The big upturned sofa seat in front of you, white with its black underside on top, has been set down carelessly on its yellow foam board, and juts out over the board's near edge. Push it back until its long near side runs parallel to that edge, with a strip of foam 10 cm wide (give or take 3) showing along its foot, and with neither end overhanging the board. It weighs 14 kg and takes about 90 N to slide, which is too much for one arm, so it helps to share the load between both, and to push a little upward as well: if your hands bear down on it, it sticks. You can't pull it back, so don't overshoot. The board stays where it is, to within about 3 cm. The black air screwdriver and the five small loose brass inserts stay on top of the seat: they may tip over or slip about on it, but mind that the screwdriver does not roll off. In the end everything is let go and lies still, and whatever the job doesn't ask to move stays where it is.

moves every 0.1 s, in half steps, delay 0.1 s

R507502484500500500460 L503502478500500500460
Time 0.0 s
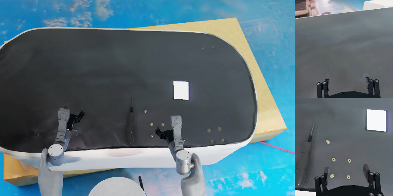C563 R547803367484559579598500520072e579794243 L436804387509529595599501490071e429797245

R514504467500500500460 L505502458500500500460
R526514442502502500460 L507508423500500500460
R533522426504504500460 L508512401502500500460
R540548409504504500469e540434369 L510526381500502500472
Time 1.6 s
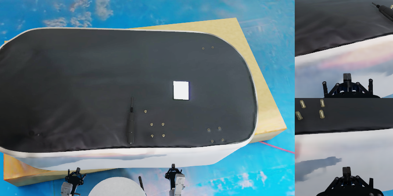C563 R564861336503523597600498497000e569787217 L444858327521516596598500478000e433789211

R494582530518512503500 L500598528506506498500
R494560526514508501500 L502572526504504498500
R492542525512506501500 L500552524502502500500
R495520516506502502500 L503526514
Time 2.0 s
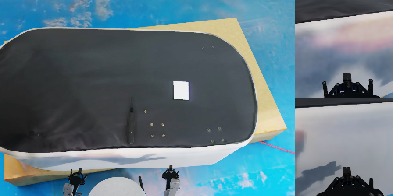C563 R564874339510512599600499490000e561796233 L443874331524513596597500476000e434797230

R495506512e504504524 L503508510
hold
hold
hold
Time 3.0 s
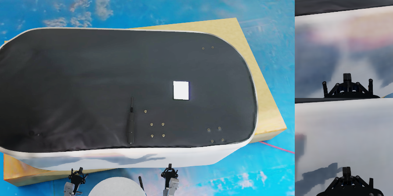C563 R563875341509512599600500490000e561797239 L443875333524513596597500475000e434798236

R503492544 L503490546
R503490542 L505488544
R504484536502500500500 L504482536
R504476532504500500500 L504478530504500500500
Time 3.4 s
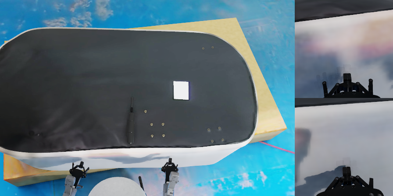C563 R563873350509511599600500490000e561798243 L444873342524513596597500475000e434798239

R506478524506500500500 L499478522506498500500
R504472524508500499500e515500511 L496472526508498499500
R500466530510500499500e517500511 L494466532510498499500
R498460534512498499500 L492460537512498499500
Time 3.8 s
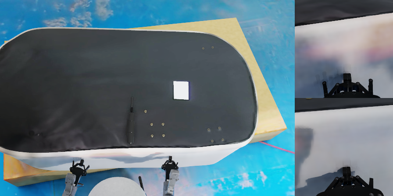C563 R563873350509512599600500491000e562798243 L444873342524513596597500476000e434798239

R494454538514498501500 L489454543514496499500
R493446543514498501500 L487448547516496501500
R495442550514500501500 L489442551514496501500
R496436556514500501500 L492438555514496499500
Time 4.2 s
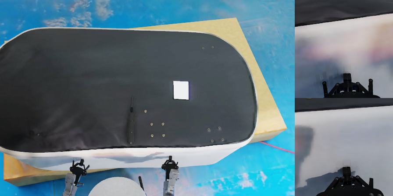C563 R563872351509512599600500491000e563798243 L444873343524513596597500476000e434798239

R496432562514498501500 L494434559516496499500e489500509
R498426568514498501500 L498430562518496499500e491500513
R499422576516498501500 L506430568518496501500
R501418580516498503500 L507430574516496499500
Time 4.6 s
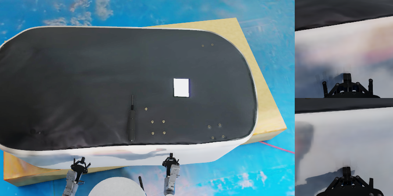C563 R565871356510516598599498490000e565797243 L446871346524514596597500476000e433798238

R502416588516498503500e520498531 L509426578516498499500
R504412594518496501500e520498537 L509422580518498499500
R502410598518496501500 L509418582520496499500
R500410596518498503500 L507418582520496497500
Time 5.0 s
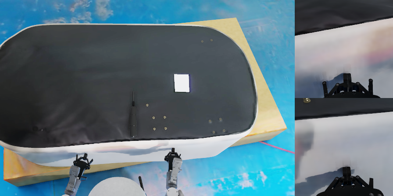C563 R568869364510519598599498490000e568797246 L449869351524515596597500476000e434798240

R500408594518498503500 L509418582520496497500
R500408594518496503500 L513418581520496499500e494500532
R500406596518496503500 L513418581520496499500e492500533
R500406596516498501500 L513416579518500499500
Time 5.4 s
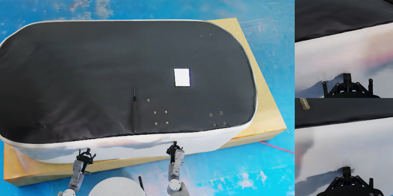C563 R570867371510521597599499490000e569797250 L452867357523514596597500477000e435798242

R498404596518498501500 L509416580518498497500
R500404596518496503500 L507414580520496497500
R502406598518496503500 L509416580520496497500
R502406596518496501500 L507420578518496499500
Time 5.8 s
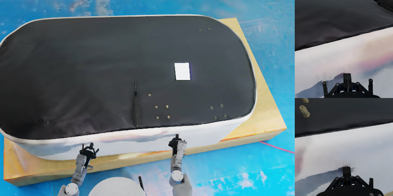C563 R573864381510523597599499490000e570797255 L456863363525513596597499475000e435798246

R502408594516498501500 L507424576516496499500
R502408592516498501500 L505424574516496497500
R502406592516498503500 L509422574516496497500e495496540
R502404594516496503500 L513422575516496499500e495494542
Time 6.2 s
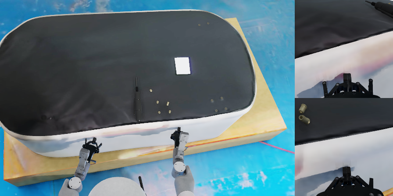C563 R575861391510526596599499490000e571795263 L460860371524512596597499476000e437798251

R502404594516496501500 L513420575518498499500
R506404594518498501500 L511420573518496497500
R504404590518498501500 L509422570516496497500
R501406584516498501500 L504426566514496497500
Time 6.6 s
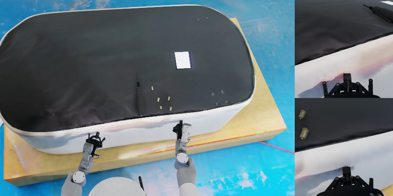C563 R578858400510528595599499490000e571794270 L464856378524511596597499476000e437798255

R496412568518498503500 L502434554514498499500
R494414565518498503500 L503436552516498499500e492492533
R492418563518498501500 L505438552514496499500e492492535
R492418559518498501500 L503438548514498499500
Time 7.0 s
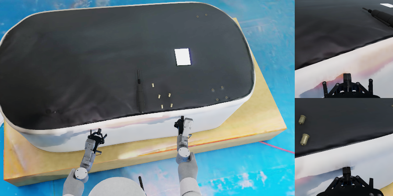C563 R580856405510529595599499490000e571792274 L465855381523511597597500477000e438797258

R490418555518496501500 L501436544514498497500
R492422555516496501500 L499436544514498497500
R489424551518496501500 L501438542514498497500
R487430543516498501500 L500444536512498497500
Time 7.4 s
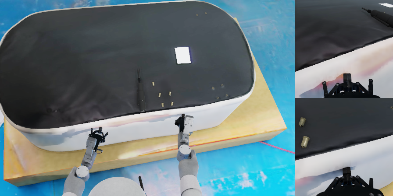C563 R581854408510529595599499490000e571792276 L467854383524510597597500476000e437797260

R484436535516498503500 L498452530512498499500
R486442531514498501500 L500456528510498499500e487494517
R486448527514498501500 L500460524510498497500e485496515
R486446527514496501500 L500460524510500499500
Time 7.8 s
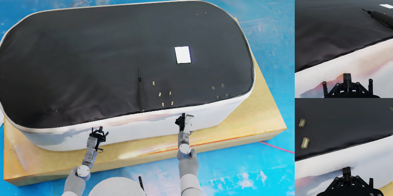C563 R581854408511529595599499489000e571791277 L467854383523510597597499477000e437797261

R486446527514496501500 L498460524510500499500
R488448529514496501500 L496460524508500499500
R492448531512498501500 L496460524508500499500
R492448529512498501500 L496460524510498497500
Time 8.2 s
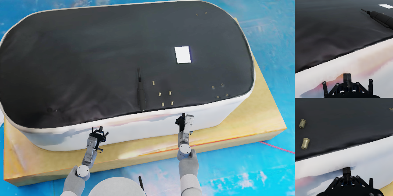C563 R581854408510529595599499490000e571792277 L467854383524510596597500476000e436797261

R490448529512498501500 L496460524510498497500
R490448529512498501500 L494462524508498497500
R490450529514498501500 L494464524508498499500
R488450527514498501500 L493464522508498499500
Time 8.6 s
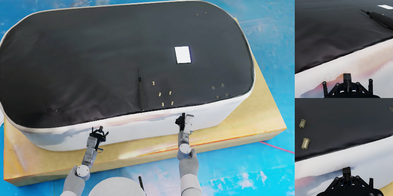C563 R581854408510529595599499490000e571791277 L467853383524510597597500476000e436797261

R488450527512498501500 L491464523508498499500
R488450527512498501500 L493464522508498497500
R488450527512498501500 L493464522508498497500
R486450527512498501500 L493464522508498497500
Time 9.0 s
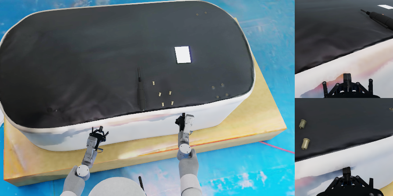C563 R581854408510529595599499490000e571792277 L467853383524510596597500476000e435797261

R486450527512498501500 L491464523508498499500
R489458519510498501500 L493470514508498499500
R491466511508498501500 L493476509506498500500
R492478497506498502500 L492484497504498500500
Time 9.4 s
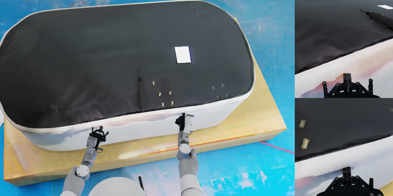C563 R581853408511529595599499489000e571792276 L467853383525509596597500475000e435797260

R493492484504498500500 L491496487500500500500
R491500458502500500540 L485504459498500500540
R494512432498500500540 L480512433498500500540
R496518410496500500540 L475512417498498502540
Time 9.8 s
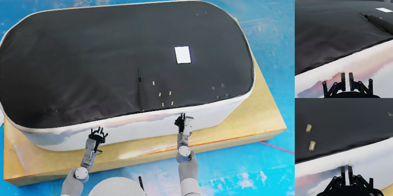C563 R579851404510526596599500490016e573793270 L466851378525508596597499475018e432797255

R498514404498500500540 L472506414498498502540
R494512412498500500531 L475506419498500500530
R495512420498500500519 L477506429498500500517
R498508444498500500506 L483504451500498500505
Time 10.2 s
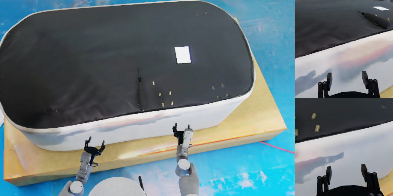C563 R577852386510527596600500490068e576795253 L462852361525509596597500475070e426797240

R501508460 L486504467
R503504480 L491500485
R501504490 L492500495
R504502496 L494500500
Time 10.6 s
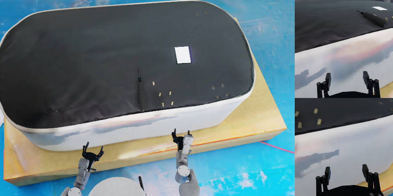C563 R577852381510528596600500490068e577795248 L461852357525509597597499475070e425796236

R504500498 L494502500
R504502498 L494502500
L494500500
L496500500
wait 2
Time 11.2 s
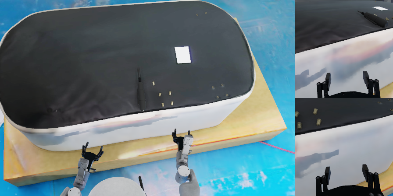C563 R577852381510528596599500490068e577795248 L460852357524509597597500476070e425796236

hold
hold
hold
hold
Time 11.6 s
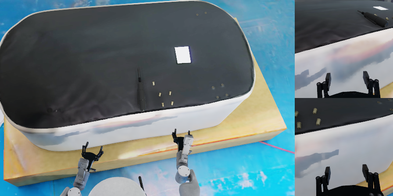C563 R577853381510528596599500490068e577795248 L460852357524509597597500476070e425796236

hold
hold
hold
hold
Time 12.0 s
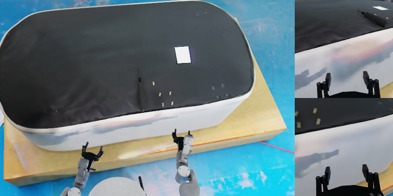C563 R577853381510528596599500490068e577795248 L460852357524509597597500476070e425796236

hold
hold
hold
hold
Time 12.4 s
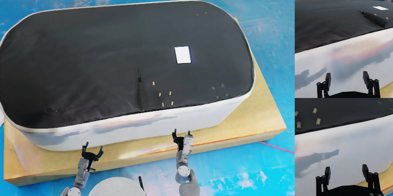C563 R577853381510528596599500490068e577795248 L460852357524509597597500476070e425796236

done
